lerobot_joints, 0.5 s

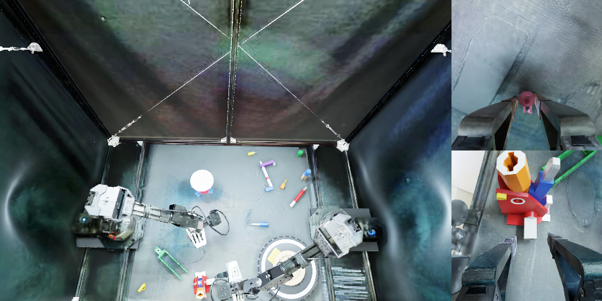R joints 31 22 12 -60 26 66, -221 36 72, -1 71 -70, 97 19 18, 36. L joints -4 10 30 0 52 -31, -28 147 25, -1 5 -100, -90 -44 -2, 19. Camera -213 27 1238, 44 -1 -90, 1 -100 2
{"right_j1.pos": 31.3, "right_j2.pos": 22.1, "right_j3.pos": 12.5, "right_j4.pos": -60.2, "right_j5.pos": 25.8, "right_j6.pos": 66.1, "right_grip.pos": 56, "left_j1.pos": -4.4, "left_j2.pos": 10.1, "left_j3.pos": 29.9, "left_j4.pos": 0.0, "left_j5.pos": 52.5, "left_j6.pos": -30.9, "left_grip.pos": 29}

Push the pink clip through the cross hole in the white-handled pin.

{"right_j1.pos": 27.8, "right_j2.pos": 30.7, "right_j3.pos": -24.9, "right_j4.pos": -15.1, "right_j5.pos": 63.1, "right_j6.pos": 24.1, "right_grip.pos": 56, "left_j1.pos": -36.5, "left_j2.pos": -9.7, "left_j3.pos": 51.2, "left_j4.pos": 42.8, "left_j5.pos": 38.0, "left_j6.pos": -85.3, "left_grip.pos": 0}
